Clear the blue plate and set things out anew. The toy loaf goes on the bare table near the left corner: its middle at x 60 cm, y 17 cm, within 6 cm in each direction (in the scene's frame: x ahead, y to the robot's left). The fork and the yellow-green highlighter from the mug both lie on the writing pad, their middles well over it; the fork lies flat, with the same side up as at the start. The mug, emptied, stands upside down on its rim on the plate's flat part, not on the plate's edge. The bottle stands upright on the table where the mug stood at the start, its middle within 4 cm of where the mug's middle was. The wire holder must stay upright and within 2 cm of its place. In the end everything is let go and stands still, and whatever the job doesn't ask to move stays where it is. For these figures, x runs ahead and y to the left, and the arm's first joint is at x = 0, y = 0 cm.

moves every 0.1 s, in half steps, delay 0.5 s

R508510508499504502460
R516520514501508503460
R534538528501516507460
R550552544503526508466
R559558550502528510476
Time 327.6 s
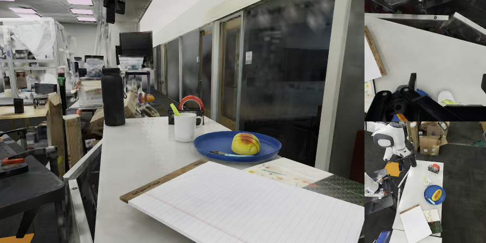C512 R458477417493599487450508586089e365377362

R566566553501530512486
R570568555501532512500
R572568556503534512500
R559550544502528510500
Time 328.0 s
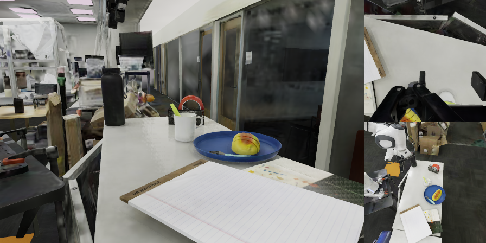C512 R459481419491599487454507588057e370377365

R559550544502528510500
R562552547503530508500
R566558553503532508500
R555548544501526507500
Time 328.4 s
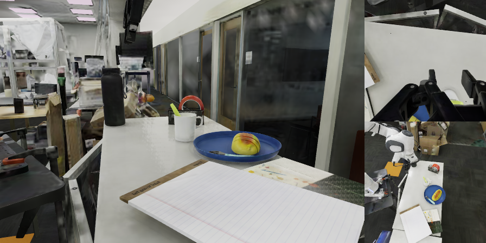C512 R467490425484598489466505594042e382378374

R557552545500526509500
R560556548502528510500
R566560553502532510500
R556548542503526508500
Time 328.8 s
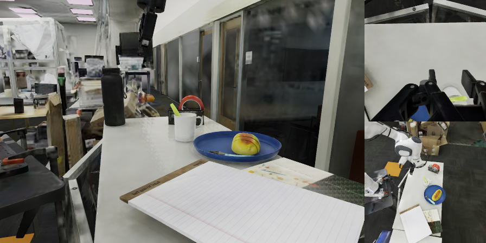C512 R473498431478597492477502597042e393381382

R556552542500526509500
R559554546502528510500
R560554548501530512500
R550546540501526512500
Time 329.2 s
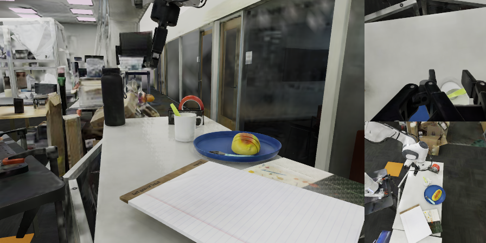C512 R480506437473596496489501599042e403386388

R544542535500524511500
R536534531500520511500
R533526530500518509500
R527522527500516509500
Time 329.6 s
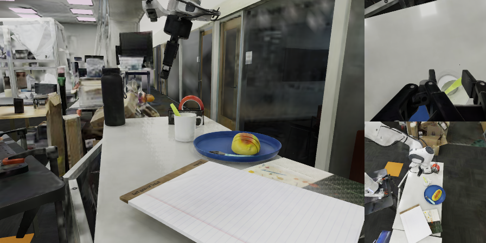C512 R486513442470595499498500600042e412391394

R523518523501516507500
R518514519501514507500
R511508514501512507500
R510506513501510507500
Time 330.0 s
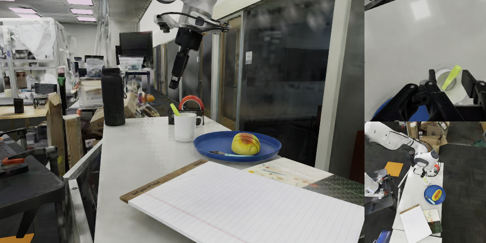C512 R493520447467594503509500600042e420399398

R510506513501510507500
R511508514501510507500
R511508514499510506500
R508506512499510506500
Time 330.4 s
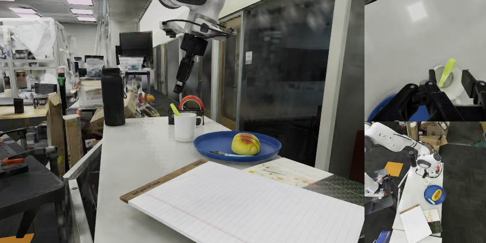C512 R496523449466594505513500599042e423403400

R502502510500508504500
R500500509502506505500
R499496506502506505500
R499496506502506505500
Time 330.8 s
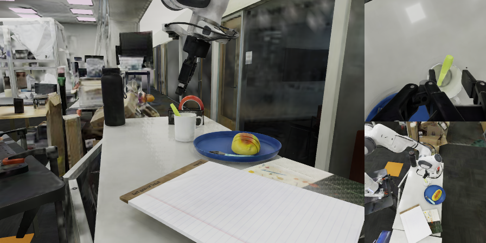C512 R497525450465593506515500599042e425404401

R498498504500506504500
hold
hold
hold
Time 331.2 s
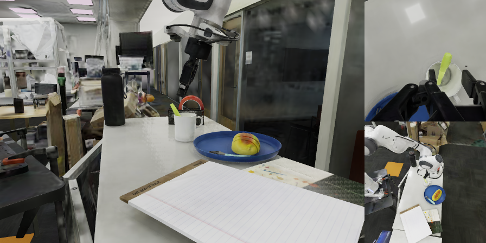C512 R498525451464593506517500599042e426406401

hold
hold
hold
hold
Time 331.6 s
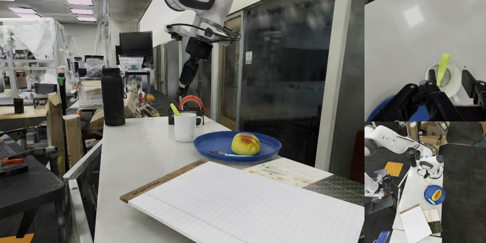C512 R498525451463593507519500598042e426406401

R496510500
R490522502
R486532502500502500500
R481542503501504498500
R481546503
R482546501
R482546501
R484544502
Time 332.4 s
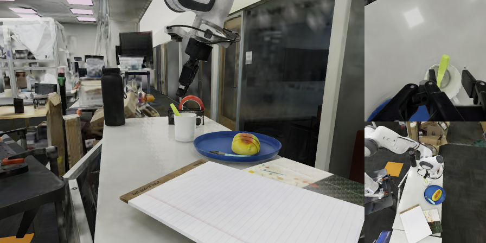C512 R497527452462592507519501598042e427407401

R483544503
R483544503
R488532501
R494522499
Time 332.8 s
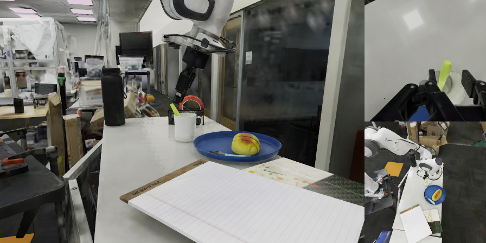C512 R494532452461592508521501598042e428408402

R496510498501500494500
R498506499501500494500
R499502497501498494460
R499502497501498494460
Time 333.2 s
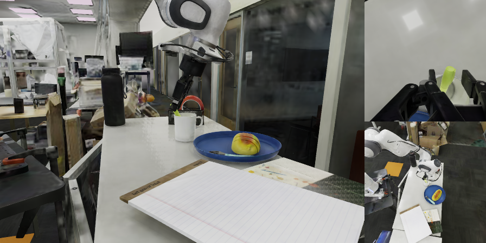C512 R492538453461592508521501598042e428410403

R497498497500498496461
R498496495500498496471
R498496495500498496480
R498496495500498496485
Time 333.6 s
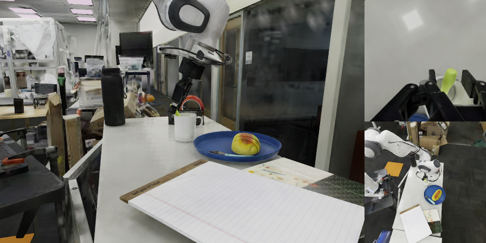C512 R492539453461592508522501598040e428410403

R495482496500498496486
R493468497500498496486
R484428497
R475394498
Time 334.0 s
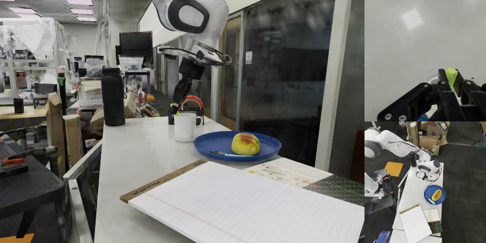C512 R492539453461592508522501598015e428410403

R470374493
R471366487
R475392482
R479424478
R483460475493498501490
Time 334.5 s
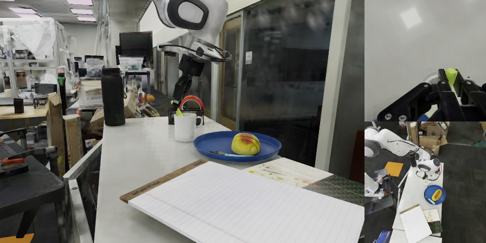C512 R492535455463592509521499598015e427408403

R485486476491498500490
R488498477491498500490
R490500478491498500490
R492498479492498499490
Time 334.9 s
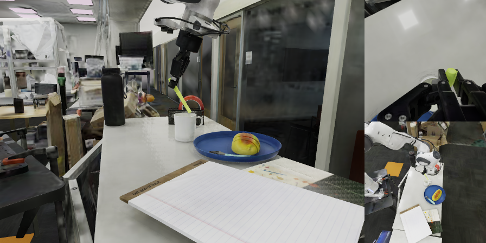C512 R490516457463592511522497598015e420400399

R494496480492498499490
R494496484
R493494490
R496494494
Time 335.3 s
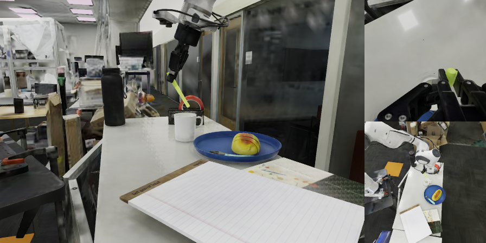C512 R489515456463592511522497598015e419398398

R499496497
hold
hold
hold
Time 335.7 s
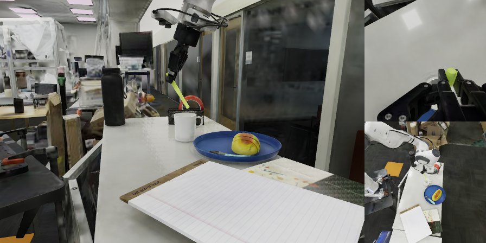C512 R489515454463593508521500598015e418398398

hold
R505504489499504497490
R510508478495508496490
R519514452490516489490
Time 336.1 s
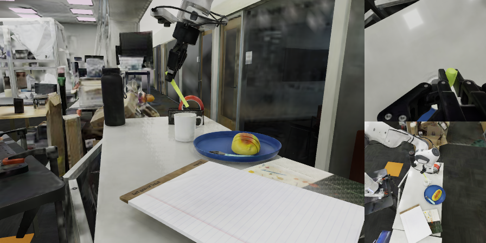C512 R488514453463593507521501598015e418397398

R527520433486522483490
R524518441488520482490
R523518434487524481490
R525518430486526478490
R526518433485524480490
R525520428486526478490
R529520425484528477490
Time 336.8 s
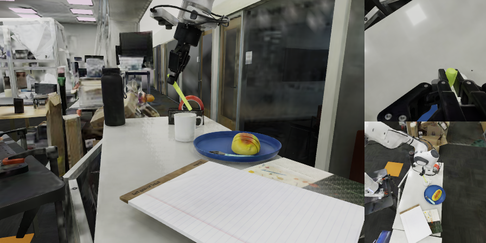C512 R491517445468595504530506595015e417396397

R527518429484526477490
R528520427484526477490
R529520425484526477490
R528518432486524478490
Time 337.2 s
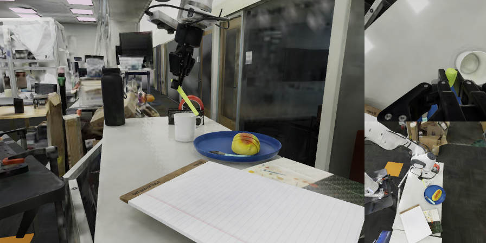C512 R495519435475597499541511591015e415394395

R528518427484526477490
R531518426484526477490
R528518432486524478490
R531518431486524478490
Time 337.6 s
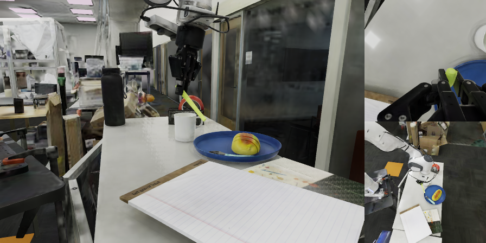C512 R499523421485599492556515582015e414393394

R533520425484526477490
R533520431483524479490
R536524428483524479490
R541528426482526477490
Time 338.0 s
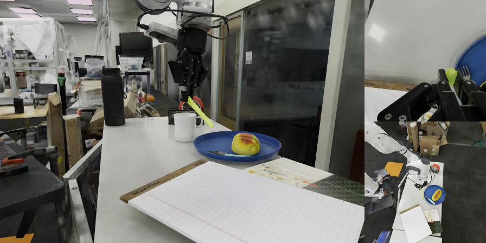C512 R503525408493598484568517572015e413392393

R541530433483524479490
R543532427481524478490
R545532424479524478490
R544530430481522478490
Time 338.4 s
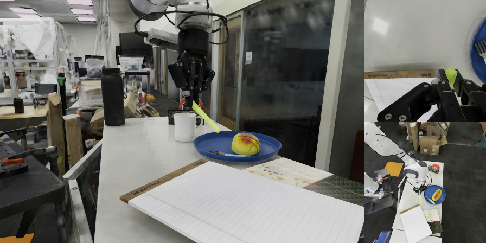C512 R506527396498597475578516560015e413392394

R545530428481522478490
R547530424479524478490
R547528429481522478490
R550534428481520478490
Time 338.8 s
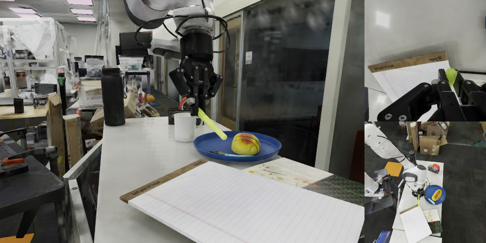C512 R509530384503594466587514547015e415395396

R554540428481520478490
R555542430480518480490
R553552440483512484490
R549554454486508487490
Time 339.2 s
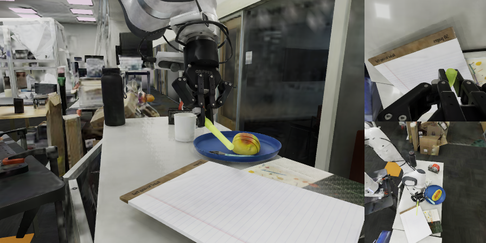C512 R512533374506591458593510534015e418398399

R545554467489504491490
R542550475492502492490
R540538485496500494490
R535534489
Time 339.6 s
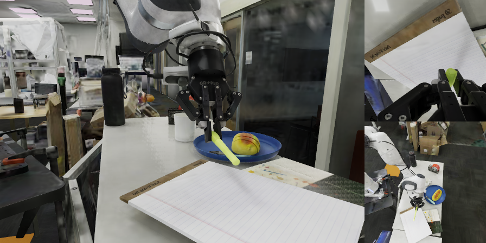C512 R515538361507586449598504521015e423405404

R534532493
R530532496
R529530500
R527530503
